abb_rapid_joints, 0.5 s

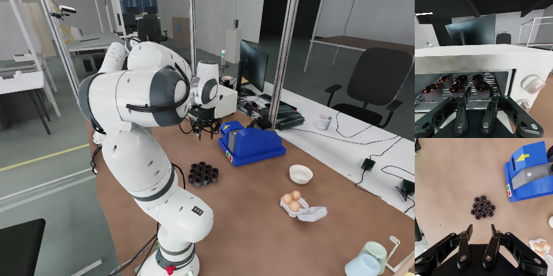R joints 22 -19 22 -137 12 124 -31, 313 -186 288, 3 9 -100, 94 -35 -1, 53. L joints 32 39 -41 -127 161 121 -148, 696 459 107, 95 14 -29, 14 -99 0, 52. Camera -126 -927 853, 43 71 -55, 86 -52 0
T_ROB_R: MoveAbsJ [22.3,-19.3,22.1,-137.4,11.7,123.8,-31.2], vmax, fine, tool0;
T_ROB_R: g_MoveTo 53.0;
T_ROB_L: MoveAbsJ [31.5,39.5,-41.0,-127.1,161.4,120.7,-147.9], vmax, fine, tool0;
T_ROB_L: g_MoveTo 52.0;

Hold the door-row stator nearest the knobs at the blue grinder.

T_ROB_R: g_MoveTo 52.9;
T_ROB_L: MoveAbsJ [29.6,43.3,-39.3,-122.4,162.1,121.5,-146.7], vmax, fine, tool0;
T_ROB_L: g_MoveTo 52.4;
